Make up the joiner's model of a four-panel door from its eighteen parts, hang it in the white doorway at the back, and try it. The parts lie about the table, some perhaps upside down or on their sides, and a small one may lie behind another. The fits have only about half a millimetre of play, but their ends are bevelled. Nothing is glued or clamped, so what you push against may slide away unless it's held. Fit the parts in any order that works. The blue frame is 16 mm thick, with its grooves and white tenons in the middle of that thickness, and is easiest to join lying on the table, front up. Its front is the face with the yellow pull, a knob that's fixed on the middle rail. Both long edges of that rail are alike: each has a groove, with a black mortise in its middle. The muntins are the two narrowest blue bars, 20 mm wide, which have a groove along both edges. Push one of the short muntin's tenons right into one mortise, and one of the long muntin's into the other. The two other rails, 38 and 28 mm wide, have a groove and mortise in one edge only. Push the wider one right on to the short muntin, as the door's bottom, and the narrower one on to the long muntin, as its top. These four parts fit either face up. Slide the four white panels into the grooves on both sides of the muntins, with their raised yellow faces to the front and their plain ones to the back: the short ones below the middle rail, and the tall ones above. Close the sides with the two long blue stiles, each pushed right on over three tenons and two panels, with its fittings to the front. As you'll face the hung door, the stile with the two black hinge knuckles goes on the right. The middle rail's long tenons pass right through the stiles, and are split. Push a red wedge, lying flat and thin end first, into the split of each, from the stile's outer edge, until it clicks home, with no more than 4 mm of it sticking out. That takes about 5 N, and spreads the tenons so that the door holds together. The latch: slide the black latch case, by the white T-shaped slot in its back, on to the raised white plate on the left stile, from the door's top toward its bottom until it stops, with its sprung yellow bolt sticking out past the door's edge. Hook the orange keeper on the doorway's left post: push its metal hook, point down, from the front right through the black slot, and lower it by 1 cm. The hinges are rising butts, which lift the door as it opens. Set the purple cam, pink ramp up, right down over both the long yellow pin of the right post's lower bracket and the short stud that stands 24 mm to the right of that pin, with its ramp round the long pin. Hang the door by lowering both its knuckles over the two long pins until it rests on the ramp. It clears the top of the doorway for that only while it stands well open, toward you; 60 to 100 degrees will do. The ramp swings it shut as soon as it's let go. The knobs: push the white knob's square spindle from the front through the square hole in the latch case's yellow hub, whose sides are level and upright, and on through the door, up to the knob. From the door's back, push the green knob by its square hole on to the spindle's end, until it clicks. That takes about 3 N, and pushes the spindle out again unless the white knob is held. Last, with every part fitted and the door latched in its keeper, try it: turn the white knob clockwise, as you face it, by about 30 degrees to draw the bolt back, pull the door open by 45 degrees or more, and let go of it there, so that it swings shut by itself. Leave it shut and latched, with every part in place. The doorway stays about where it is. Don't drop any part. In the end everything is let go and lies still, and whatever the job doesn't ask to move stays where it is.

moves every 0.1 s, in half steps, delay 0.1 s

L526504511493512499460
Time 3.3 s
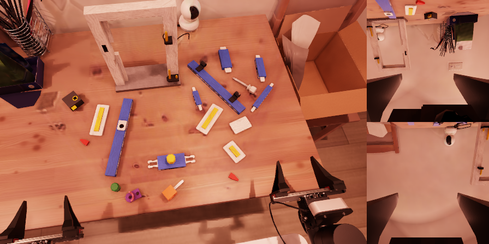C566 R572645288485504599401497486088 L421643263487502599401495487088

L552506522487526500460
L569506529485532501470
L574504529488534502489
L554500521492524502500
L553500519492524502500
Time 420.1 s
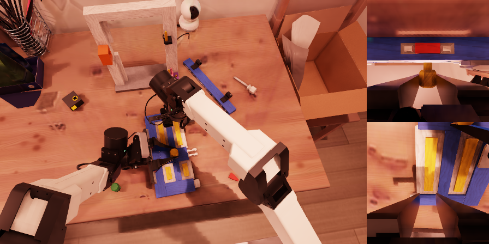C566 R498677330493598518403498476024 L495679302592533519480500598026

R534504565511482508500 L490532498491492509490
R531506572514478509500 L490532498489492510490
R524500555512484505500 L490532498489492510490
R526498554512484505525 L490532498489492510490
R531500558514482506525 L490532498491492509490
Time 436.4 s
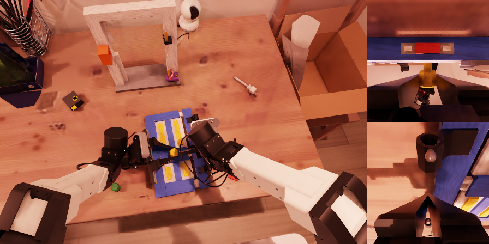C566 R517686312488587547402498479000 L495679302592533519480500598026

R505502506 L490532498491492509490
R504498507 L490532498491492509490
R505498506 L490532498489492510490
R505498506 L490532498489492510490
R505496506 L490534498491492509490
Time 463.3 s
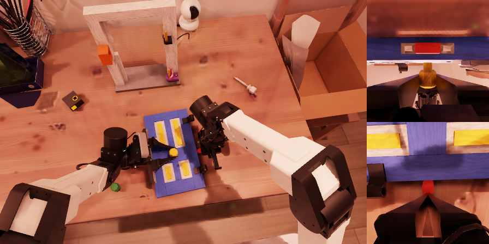C566 R518687305491600498483501599000 L495679302592533519480500598026

R424494472491492530500 L493532495491494509490
R422494473491490530500 L493532495491494509490
R425494474491490530500 L493532495491494509490
R424492472491490530500 L493532495491494509490
R425492474491490530500 L493532495491494509490
R425494474491490530500 L493532495491494509490
R422492473491490530500 L495532494491494509490
R422492471489490531500 L495532494491494509490
R420492472489490531500 L495532494491494509490
R420490472490490532500 L495532494489494508490
R419490470490490532500 L495532496490494507490
R417490471490490532500 L495532496490494507490
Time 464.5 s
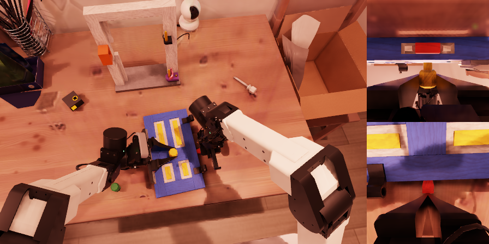C566 R518687305491600498483501599000 L494679302592533520479500598026

R417490471490490532500 L495532494491494509490
R417490471490490532500 L495532496491494509490
R417490471490490532500 L495532496489494510490
R417490471490490532500 L495532496489494510490
R417490471490490532500 L495532494491494509490
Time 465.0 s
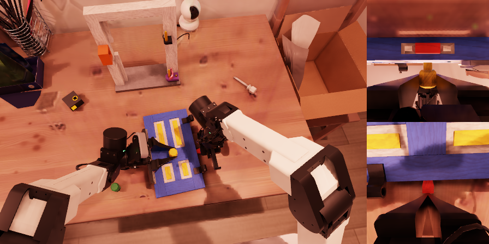C566 R518687305491600498483501598000 L494679302592533519479500598026

R417490471490490532500 L495532494491494509490
R419490470490490532500 L495532496491494509490
R419490470490490532500 L495532496491494509490
R419490470490490532500 L495532496491494509490
R413488469489490535500 L495532496491494509490
R408488467487490536500 L495532496491494509490
R403486465488490538500 L495532496491494509490
R400484465487488539500 L495532496491494509490
R396484462487488541500 L495532496491494509490
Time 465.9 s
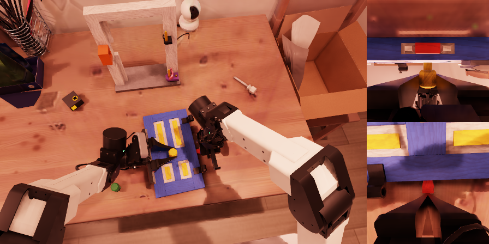C566 R518687305491600498483501599000 L494679302592533520479500598026

R394484461487488541500 L497532495491494509490
R396484462487488541500 L497532495491494509490
R396484462486486541500 L497532495491494509490
R396484462486486541500 L497532495491494509490
R396484462486486541500 L498532496491494509490
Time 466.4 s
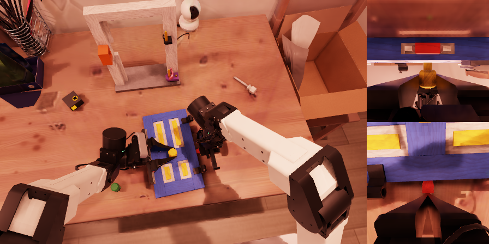C566 R518687305492600498483501599000 L494679302592533520479500598026

R396484462487488543500 L498532496491494509490
R398486461487488543500 L498532496491494509490
R399486463486488541500 L498532496491494509490
R399486463486488541500 L498532496491494509490
R398486461486488541500 L498532496491494509490
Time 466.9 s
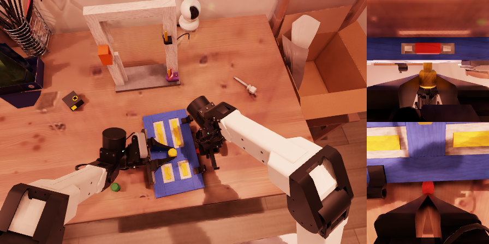C566 R517687305492600498483500599000 L494679302592533520479500598026

R401486462486488541500 L498530496491494509490
R402486464486488541500 L498530496491494509490
R401486462486488541500 L498532496491494509490
R415488468487490539500 L498532496491494509490
R429490472487490536500 L498532496491494509490
R440490475488492533500 L498532496491494509490
R453492480491494530500 L498532496491494509490
R467494484492494524500 L498530496491494509490
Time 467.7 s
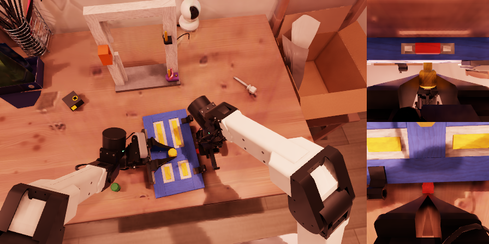C566 R517687305489599498482500598000 L494679302592533520479500598026

R481496490493496517500 L498530496491494509490
R493498495494498510500 L498532496491494509490
R501498497497500506500 L497532495491494509490
R507500501499500503500 L498532496491494509490
R507500501 L498532496491494509490
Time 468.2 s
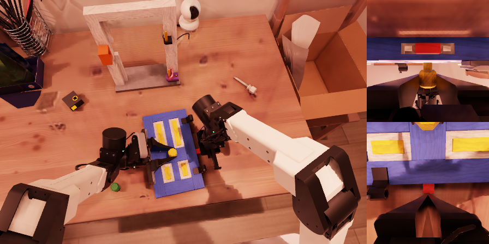C566 R516686304482598496482501598000 L494679302592533520479500598026

R511500503 L498532496491494509490
R512500505501500497500 L497532495491494509490
R514502506503502496500 L497532495491494509490
R516502505502502495500 L497532495491494509490
R516502505 L497532495491494509490
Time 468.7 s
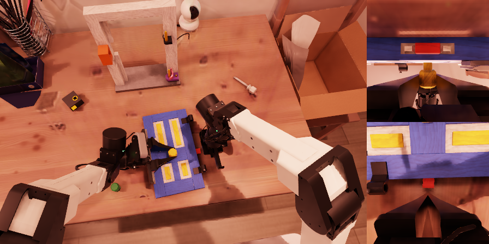C566 R518686305482598496482501598000 L494679302592533520479500598026

R511502503 L497532495491494509490
R505502502 L497532495491494509490
L497532495491494509490
L497532495491494509490
L497532495491494509490
L497532495491494509490
L497532495491494509490
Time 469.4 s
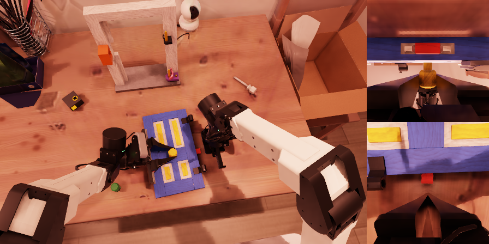C566 R520687306483599497483500598000 L494679302592533520479500598026

L497532495491494509490
L497532495491494509490
L497532495491494509490
R495500498500500504500 L497532495491494509490
R487502498498500510500 L497532495491494509490
R487502498498500510500 L497532495491494509490
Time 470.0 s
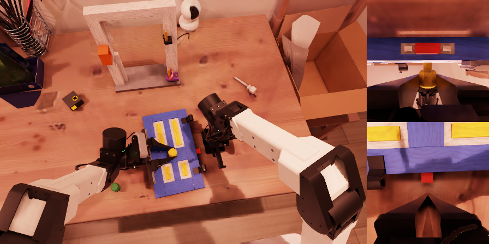C566 R520687306483598497483500598000 L494679302592533520479500598026

R487500498499500507500 L497532495491494509490
R486500496 L497532495491494509490
R483500493 L497532495491494509490
R481500494497500504500 L497532495491494509490
R482498496497500506500 L497532495491494509490
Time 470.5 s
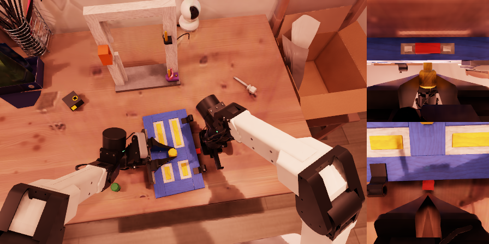C566 R517687305480598496482500598000 L494679302592533520479500598026

R483498493497500508500 L497532495491494509490
R485498492497500506500 L497532495489494510490
R482498491497500508500 L497532495489494510490
R476496488497498511500 L497532495491494509490
R477496490497498511500 L497534495491494509490
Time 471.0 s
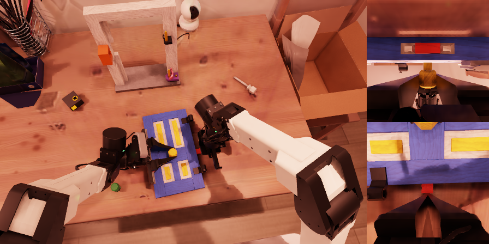C566 R516687305479598496482500598000 L494679302592533520479500598026

R476496488496498509500 L497532495491494509490
R477496487496498509500 L497532495491494509490
R476496488496498509500 L497532495491494509490
R477496490495498512500 L497532495491494509490
R477496490495498512500 L497532495491494509490
R478496489494498510500 L497532495491494509490
R479496491496498509500 L498532496491494509490
R485496492497498506500 L497532495489494510490
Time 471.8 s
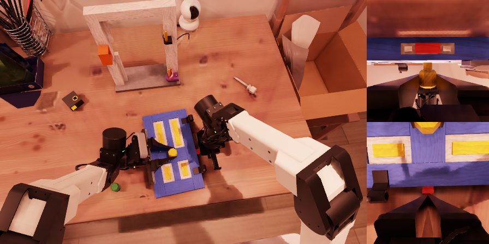C566 R515687304478597495482501598000 L494679302592533520479500598026

R487496493497498506500 L497532495491494509490
R487498493497498506500 L497532495491494509490
R485498492497498506500 L497532495491494509490
R482496491497498506500 L497532495491494509490
R479496491497498506500 L497532495491494509490
R477498490497498506500 L497532495491494509490
R477498490497498506500 L497532495491494509490
R484498495 L498532496491494509490
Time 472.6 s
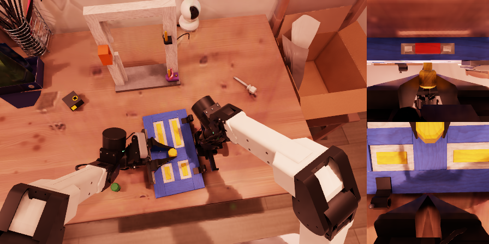C566 R513686303477597494482501598000 L494679302592533520479500598026

R481498494498498505500 L498532496491494509490
R478498493499496507500 L497532495491494509490
R478498493497496508500 L497532495491494509490
R478498493497496508500 L498532496491494509490
R478498493499496507500 L497532495491494509490
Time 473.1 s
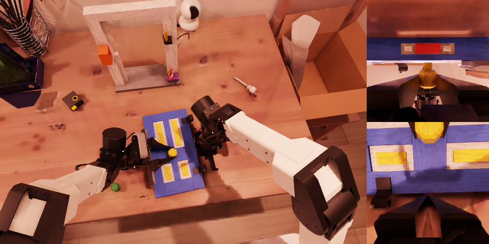C566 R513686303477597494482502598000 L494679302592533520479500598026

R478498493499496507500 L497532495491494509490
R478498493499496507500 L498532496491494509490
R478498493497496508500 L497532495491494509490
R478498493497496508500 L497532495491494509490
R478498493497496508500 L497532495491494509490
R489496497499498507500 L498532496491494509490
R495496498 L498532496491494509490
R500496500500498504500 L497532495491494509490
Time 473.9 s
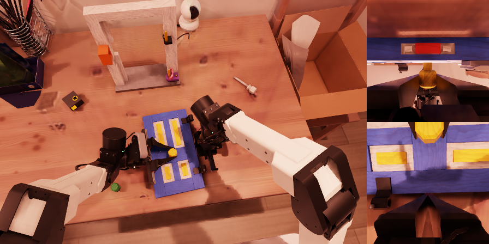C566 R513686303477597494482502598000 L494679302592533520479500598026

R505494502 L497532495491494509490
R510494502500500500500 L497532495491494509490
R515494503 L497532495491494509490
R522494507501500497500 L498532496491494509490
R520496508 L498532496489494510490
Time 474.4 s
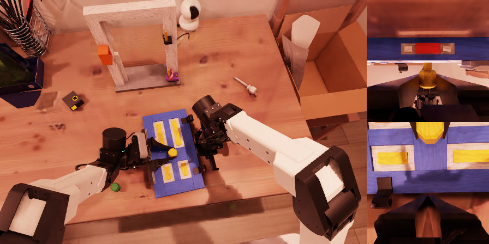C566 R513686303475597493481502598000 L494679302592533520479500598026

R523500508503502494500 L497532495489494510490
R523500508504502491500 L497532495491494509490
R522500511504502491500 L497532495491494509490
R522500511504502491500 L497532495491494509490
R522500511504502491500 L497532495491494509490
R522502511504502491500 L497532495491494509490
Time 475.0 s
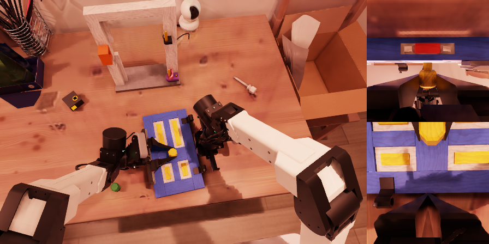C566 R513685303474596492481503598000 L494679302592533519479500598026

R518502509503502494500 L497532495491494509490
R510500506 L497532495491494509490
R506500503 L497532495491494509490
R503502501 L497532495491494509490
L497532495491494509490
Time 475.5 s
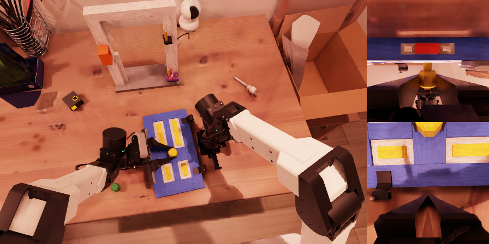C566 R515685304476597494482502598000 L494679302592533520479500598026

L497532495489494510490
L497532495491494509490
L496514497496496505490
L494496501500500500490
L496498500500500500514
L495500498498500501514
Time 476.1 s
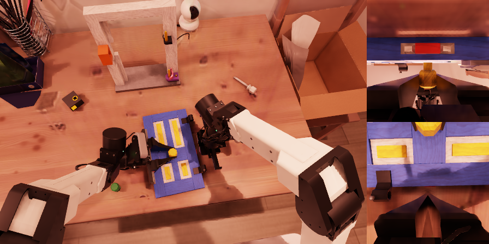C566 R515685304477597494482502598000 L494679302592533520479500598026

L495502498498498501512
L496498500
L496494502
L498492501
L498494501
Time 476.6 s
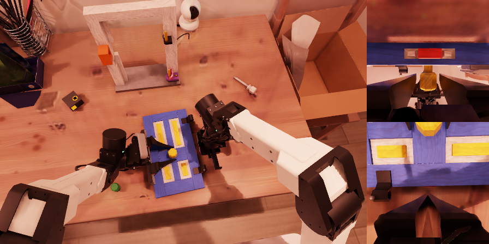C566 R515685304477597494482502598000 L493680302592535520478500598039

R504476500 L490472498
R507452501 L481450494
R481442503501500493500 L473456512497492504500
R452448503501498486500 L469480532493480508500
R454470495499498485500 L474500532492480511500
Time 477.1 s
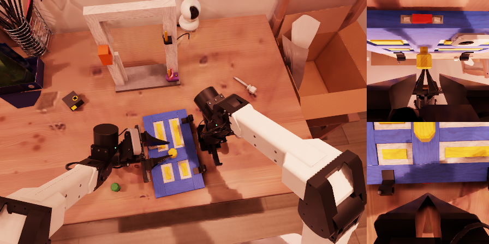C566 R513677305479598495481501598000 L490672304591535524475500597039

R457482487498500483500 L475506538492476511500
R448482487500502479500 L472510546492472511500
R451484488503502480500 L473512544492474511500
R453488475502500483538 L469514548492470511527
R457486475503502480538 L461516555490464512527
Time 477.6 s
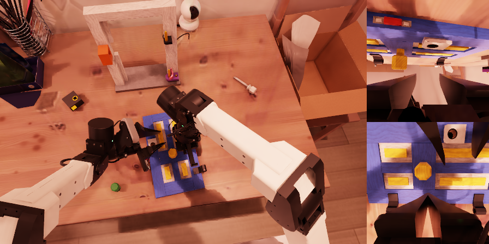C566 R499671303491600497479501598005 L484672313582543538457502590045

R466504479503502485528 L451516562491458514516
R478524480501502488509 L449514563493458513500
R494522492501502493500 L448512559494458510500
R501510502 L444510557493456508500
R502502504 L440506554495456507500
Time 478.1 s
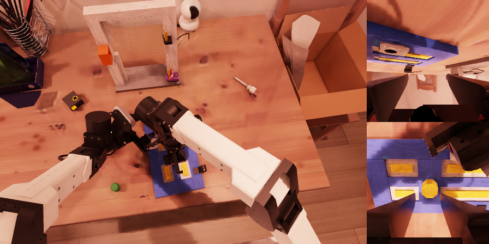C566 R493673299500600500479501598037 L473675326562552558431501573066

L439504552497456508500
L438502549497456506500
L437500547498454505500
L433500544500454504500
L434500542500456504500
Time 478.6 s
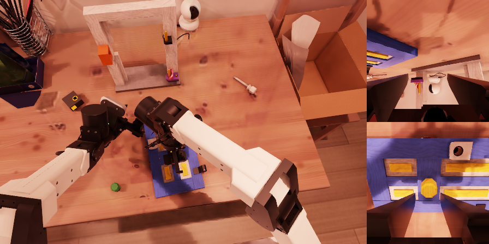C566 R493673300501600500479500598037 L459675337536556574411497545066

L432500538502456504500
L431500536504454503500
L429504533504454503500
L430502530506456503500
L430502526508456503500
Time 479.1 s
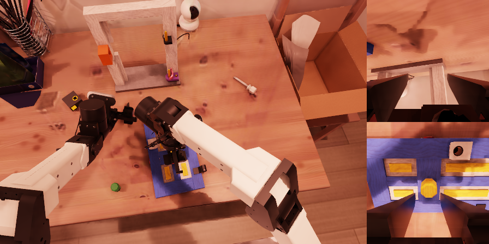C566 R493673300501600500479500598037 L444676345508556583401494513066

L429500524510454502500
L429498519512454501500
L427496516512456501500
L430496512513456500500
L430496510513456500500
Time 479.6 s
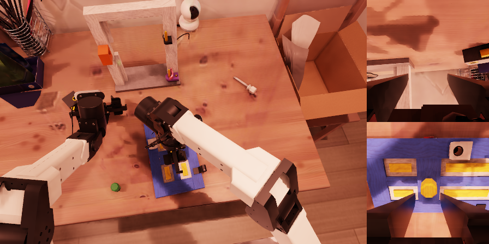C566 R493673300501600500479500598037 L429676349479550584402493480066

L432494504514456501500
L435492500514458501500
L456494498512470501500
L462496497510474502500
L464496496510476502500
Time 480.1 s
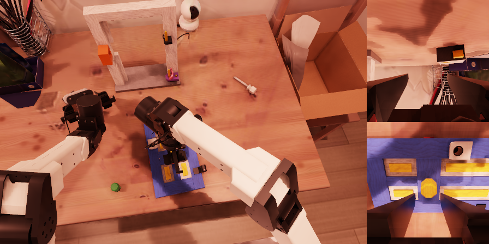C566 R493673300501600500479500598037 L416675350456543579412496453066

L461496495510474502500
L469498496507480501500
L476498497507484501500
L478500496507486501500
L478500496507484501500
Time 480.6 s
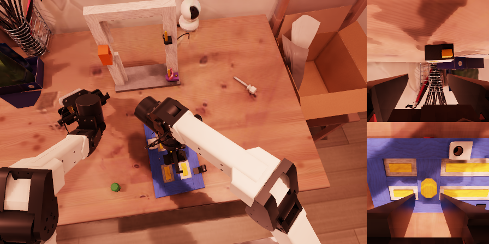C566 R493673300501600500479500598037 L410675349445538574419498441066

L478500496505484502500
L480502497505486502500
L482502496505488502500
L486502496504492503500
L492500497503494501500
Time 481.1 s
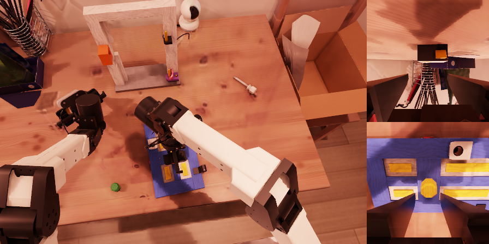C566 R493673300501600500479500598037 L407675349439535571424500434066

L495500498
L495502498
L495502498
L496502497
L496502497
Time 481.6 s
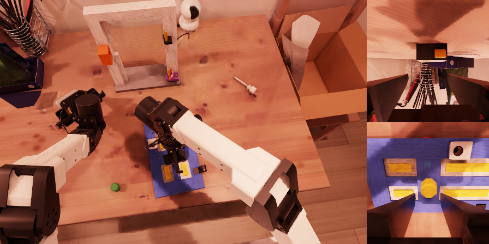C566 R493673300501600500479500598037 L406675349438535570425501433066

hold
hold
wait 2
R498512501 L490514503501496502500
R498522501 L483526507504492503500
R498520501 L484522504503492501500
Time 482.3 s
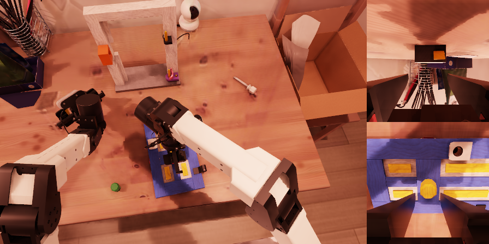C566 R493674300501600500479500598037 L405677349436534569427500432066

R498518501 L489516506
R500516500 L493514508
R500514500 L494518505
R500514500 L496516505
R500516500 L497510508
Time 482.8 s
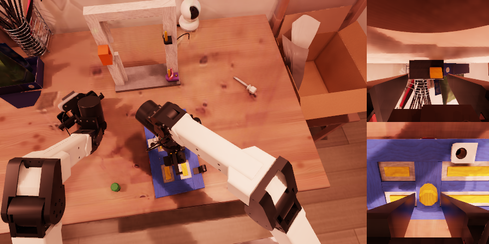C566 R493678300501600500479500598037 L403682350434534567429501429066

R500512500 L498508505
R500508500 L500506504
R500508500 L500504504
R502506499500500500463 L502504504502502499460
R502504499500500500463 L502502504500502500460
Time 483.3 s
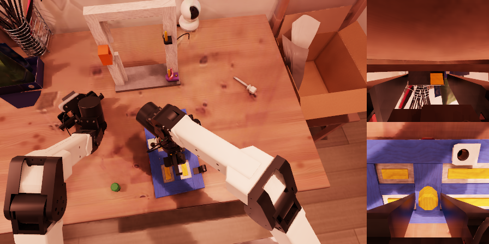C566 R493680300501600500479500598031 L402684351433533567429501429060

R502502499500500500475 L502500504500502500460
R502500499500500500475 L503500501500502500460
R502500499500500500475 L503500501500502500460
L503500501500502500460
R502506499
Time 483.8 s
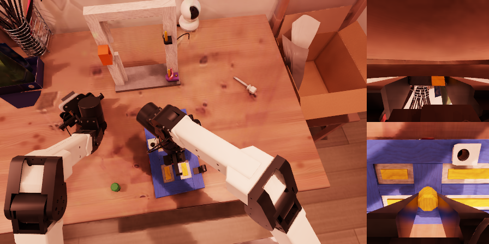C566 R493681300500600500479500598026 L402684351433533567429501429050

R504512498497500499490
R505514497
R503514496
R503512496
R503512496
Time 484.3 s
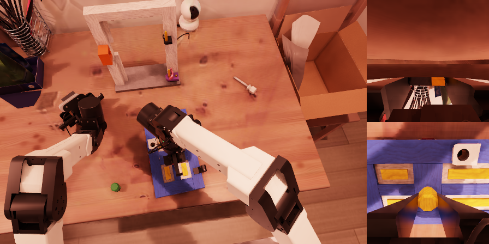C566 R493681300500600501479499598026 L402684351434533567429501429050

R503512496
R503512496
R503512496
R502512495
R503512496
R503512496 L500474500
R503512496 L502446499
R503512496 L514426497498506501490
R503512496 L527422495494512501490
R503512496 L537450501485524501490
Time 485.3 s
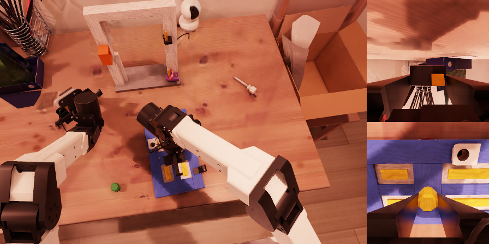C566 R493681300500600501479499598026 L404675350436535569427500432050

R503512496 L538474507481530503490
R503512496 L539492509479536502490
R503512496 L539494509479536502490
R503512496 L539488506481538503490
R503512496 L539486506484538504490
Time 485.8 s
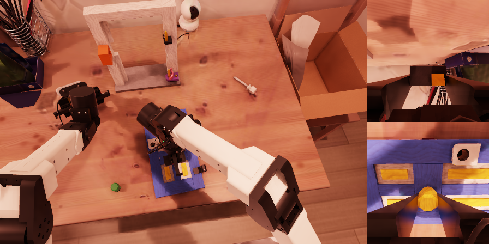C566 R493681300500600501479499598026 L414671351456547577411491455050

R503512496 L542484503486538503490
R503512496 L545486499485538501490
R503512496 L546482496487540500490
R503512496 L546480494488540502490
R503512496 L545478492489540501490
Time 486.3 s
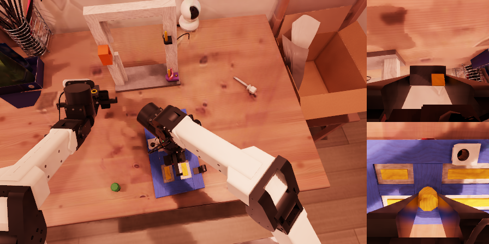C566 R493681300500600501479499598026 L425669350482558579402487487050

R503512496 L548476488491540500490
R503512496 L549474486493542499490
R503512496 L550472483495542498490
R503512496 L551474480496542497490
R503512496 L551478480496542497490
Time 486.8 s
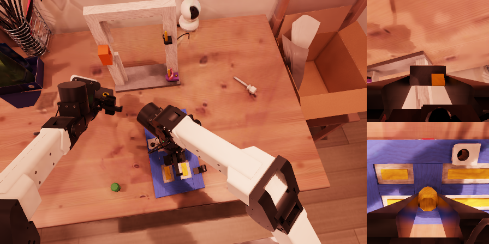C566 R493681300500600501479499598026 L436666346508565575403489520050

R503512496 L552488482497544495490
R503512496 L552498484499544494490
R503512496 L552508486501544493490
R503512496 L553514488503544492490
R503512496 L552516486503544489490
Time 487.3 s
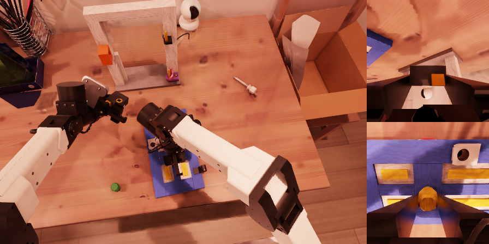C566 R493681300500600501479499598026 L449667341536567565415495552050

R503512496 L553514485505544488490
R503512496 L552510482507542487490
R503512496 L551510480507542487490
R503512496 L550506478509542484490
R504512498 L548506475509542482490
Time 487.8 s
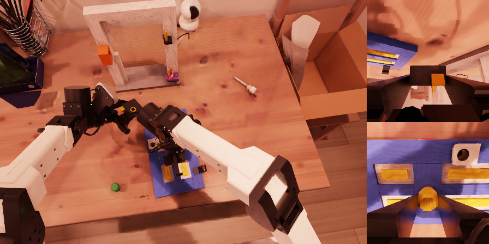C566 R493681300500600501479499598026 L460672337561561550436502576050

R504512498 L545500474512542480490
R503512496 L542498473514540479490
R503512496 L539494471515540476490
R503512496 L536492470514538475490
R503512496 L530498471514534475490
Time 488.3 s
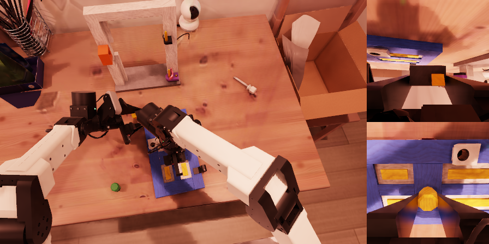C566 R493681300500600501479499598026 L470674330582547532462504592050

R503512496 L527506470514532475490
R503512496 L516516483511520483490
R503512496 L506518495506510490490
R503512496 L501516502504504495490
R504512498 L501514502
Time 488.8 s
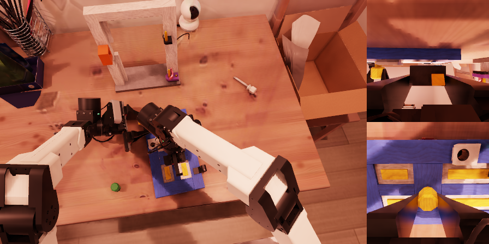C566 R493681300500600501479499598026 L474678326591535521477502597050

R504512498 L501508502
R503512496 L502504495
R503512496 L503504489
R503512496 L503504485
R503512496 L503506485
